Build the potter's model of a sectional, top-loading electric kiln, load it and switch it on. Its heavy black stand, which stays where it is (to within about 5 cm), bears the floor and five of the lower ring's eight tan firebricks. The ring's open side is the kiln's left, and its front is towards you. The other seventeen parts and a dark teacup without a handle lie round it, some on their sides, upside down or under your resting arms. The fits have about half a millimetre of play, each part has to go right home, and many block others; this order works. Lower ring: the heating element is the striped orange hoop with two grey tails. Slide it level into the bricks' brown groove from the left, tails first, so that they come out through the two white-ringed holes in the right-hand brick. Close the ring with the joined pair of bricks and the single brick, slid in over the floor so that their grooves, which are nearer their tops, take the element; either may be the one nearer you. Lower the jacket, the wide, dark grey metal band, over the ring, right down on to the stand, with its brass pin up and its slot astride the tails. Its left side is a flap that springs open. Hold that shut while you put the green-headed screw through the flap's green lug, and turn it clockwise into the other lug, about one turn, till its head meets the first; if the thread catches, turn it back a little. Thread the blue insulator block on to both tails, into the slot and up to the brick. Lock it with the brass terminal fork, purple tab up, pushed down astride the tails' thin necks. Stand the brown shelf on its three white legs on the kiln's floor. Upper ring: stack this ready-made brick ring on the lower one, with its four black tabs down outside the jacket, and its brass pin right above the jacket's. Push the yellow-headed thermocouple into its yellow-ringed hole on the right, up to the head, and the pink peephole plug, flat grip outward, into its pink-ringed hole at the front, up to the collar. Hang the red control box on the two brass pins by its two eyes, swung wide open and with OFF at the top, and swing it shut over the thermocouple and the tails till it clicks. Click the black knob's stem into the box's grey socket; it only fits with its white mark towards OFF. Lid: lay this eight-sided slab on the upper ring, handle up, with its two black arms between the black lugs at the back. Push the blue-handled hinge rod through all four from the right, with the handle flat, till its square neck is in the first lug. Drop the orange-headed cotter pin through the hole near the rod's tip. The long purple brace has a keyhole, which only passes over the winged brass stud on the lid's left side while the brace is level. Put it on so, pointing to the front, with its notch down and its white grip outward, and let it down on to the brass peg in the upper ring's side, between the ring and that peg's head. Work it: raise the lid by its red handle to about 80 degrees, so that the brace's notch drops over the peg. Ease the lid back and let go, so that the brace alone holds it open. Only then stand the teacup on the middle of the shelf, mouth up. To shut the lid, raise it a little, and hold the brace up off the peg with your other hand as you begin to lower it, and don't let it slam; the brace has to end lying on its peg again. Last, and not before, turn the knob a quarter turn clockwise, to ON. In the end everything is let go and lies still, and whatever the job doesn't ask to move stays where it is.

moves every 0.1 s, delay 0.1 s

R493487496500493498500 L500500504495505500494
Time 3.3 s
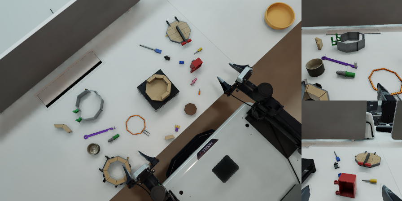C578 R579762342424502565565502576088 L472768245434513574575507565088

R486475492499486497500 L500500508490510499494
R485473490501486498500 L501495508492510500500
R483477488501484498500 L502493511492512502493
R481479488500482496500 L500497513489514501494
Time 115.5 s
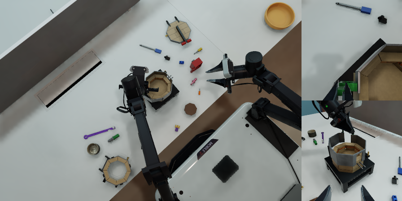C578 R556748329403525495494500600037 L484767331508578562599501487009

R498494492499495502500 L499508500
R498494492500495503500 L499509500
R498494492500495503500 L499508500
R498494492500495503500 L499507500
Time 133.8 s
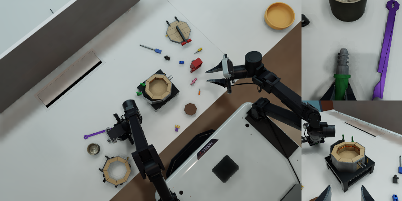C578 R556748329403525494494500600037 L452803269441572464448500585014

R498494492500495503500 L501501499501500499493
R498494492500495503500
R498494492500495502500
R498495492499495502500
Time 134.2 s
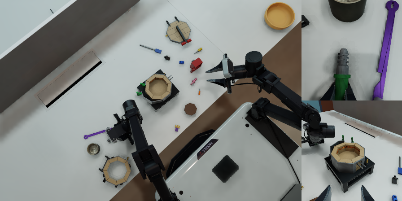C578 R556748329403524494494499600037 L452803269441572464449500586014

R498495493499495502500
R498494493500495503500
R498494492500495503500
R498494492500495503500
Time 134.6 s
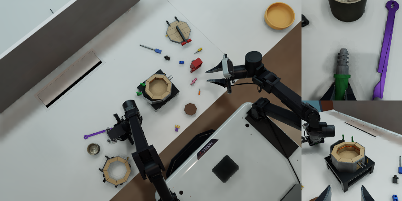C578 R556748329403525494494500600037 L452803269441572465448499586014

R498494492500495503500
R498494492500495502500
R498495492500495502500
R498495493499495502500
R498494493499495503500
R498494492500495503500
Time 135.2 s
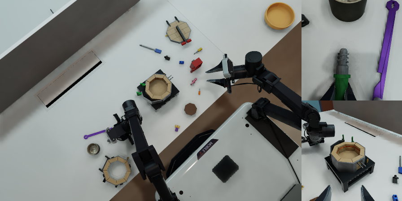C578 R556748329403525494494500600037 L452803269441573465448499586014

R498493492500495503500
R498494492500495503500
R498494492500495503500
R498494492500495503500
R498495492500495502500
R498495492499495502500
R498495493499495502500
R498495493499495502500
R498495492500495502500
